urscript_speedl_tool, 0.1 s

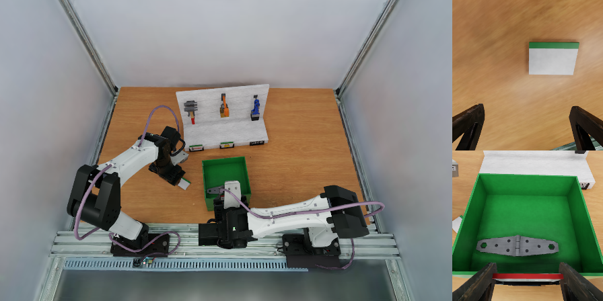R 13 781 282, -9 56 82, 99 -1 12, 55. L -212 879 391, -1 100 0, 84 0 -54, 76. Camera 951, 1 86 50, 100 -1 0

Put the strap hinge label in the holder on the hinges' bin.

speedl(in_tool([-0.005, -0.001, 0.003, 0.00, 0.00, 0.00]), a=5) # right
rq_move(215) # right
speedl(in_tool([0.000, 0.000, 0.000, 0.00, 0.00, 0.00]), a=5) # left
rq_move(46) # left
